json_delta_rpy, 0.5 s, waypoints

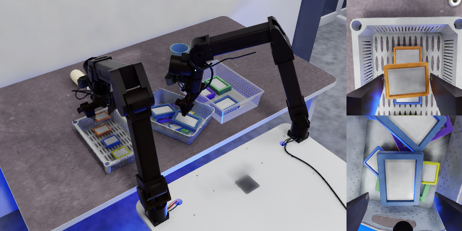R 266 -5 99, 12 7 -99, 55 -83 1, 83. L 403 272 95, 26 1 -97, 1 -100 0, 58. Camera -592 658 955, 63 -44 -64, -57 -82 0

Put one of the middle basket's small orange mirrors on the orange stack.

{"right": {"position": {"x": 0.9, "y": 3.5, "z": -45.1}, "rotation": {"roll": 2.6, "pitch": -2.9, "yaw": -0.1}, "grip": 0.92}, "left": {"position": {"x": 18.0, "y": -1.4, "z": -50.6}, "rotation": {"roll": -2.7, "pitch": 0.2, "yaw": -2.7}, "grip": 0.53}}
